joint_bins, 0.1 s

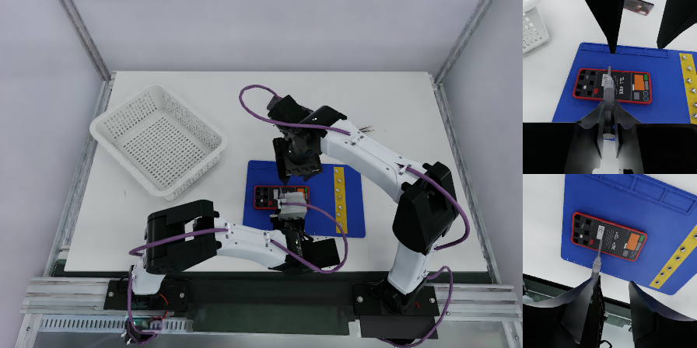R joints 42 104 92 -62 5 28, 274 -56 139, 24 12 -96, 24 -97 -6, 52. L joints -82 114 68 -30 -78 -76, 213 -31 86, 97 10 -22, 10 -99 0, 14. Camera -157 15 946, 48 1 -88, 2 -100 -1

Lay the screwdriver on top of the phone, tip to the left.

129 133 133 125 127 135 144 128 127 128 130 127 130 0
